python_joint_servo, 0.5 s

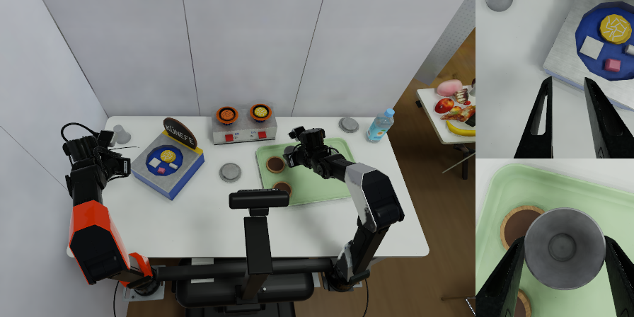R joints 20 103 -60 2 2 -2, 393 -182 94, 65 27 -71, 38 -92 0, 61. L joints 23 79 -68 33 -23 21, 302 384 195, 70 -9 -71, -13 -99 1, 26. Camera -169 40 955, 53 -2 -85, -1 -100 1
right.servo_j([0.355, 1.789, -1.054, 0.027, 0.033, -0.037])
right.gripper.move(0.061)
left.servo_j([0.397, 1.387, -1.181, 0.581, -0.409, 0.362])
left.gripper.move(0.026)

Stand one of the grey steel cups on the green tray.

right.servo_j([0.255, 1.877, -1.147, 0.039, 0.025, -0.018])
right.gripper.move(0.045)
left.gripper.move(0.027)
